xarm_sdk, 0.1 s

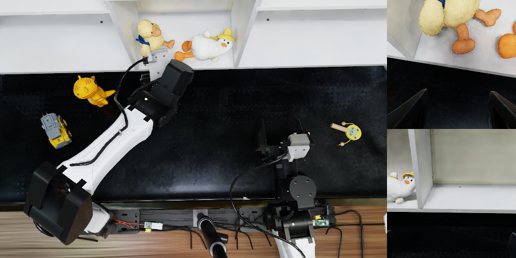R 246 -240 187, 100 0 0, 0 -100 0, 92. L 401 77 153, 73 14 -67, 16 -99 -3, 50. Camera 58 -2 880, 25 -2 -97, -2 -100 1
right.set_servo_cartesian([245.7, -239.7, 186.6, -36.4, -89.8, -143.4])
right.set_gripper_position(850)
left.set_servo_cartesian([401.2, 77.1, 153.3, -177.8, -47.8, 7.6])
left.set_gripper_position(462)

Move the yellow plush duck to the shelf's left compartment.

left.set_servo_cartesian([405.8, 72.2, 161.8, -179.1, -49.0, 8.9])
left.set_gripper_position(461)
